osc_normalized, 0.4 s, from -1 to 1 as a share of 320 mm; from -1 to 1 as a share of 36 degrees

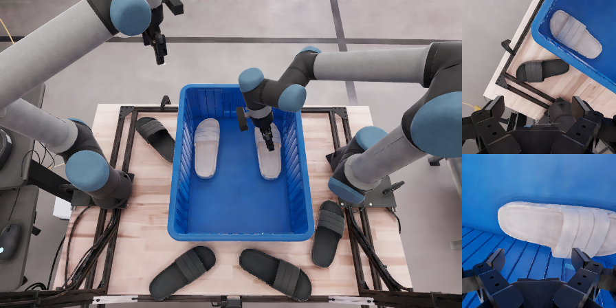R 93 -141 136, -24 -27 -93, 97 1 -25, 85. L 275 210 423, -11 14 -98, -90 -43 4, 85. Camera -362 52 1049, 41 -5 -91, -11 -99 0

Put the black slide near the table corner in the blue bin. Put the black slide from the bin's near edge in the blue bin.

[-0.241, 0.036, 0.161, 0.126, -0.086, 0.402, -1.00, 0.000, 0.000, 0.000, 0.000, 0.000, 0.000, -1.00]
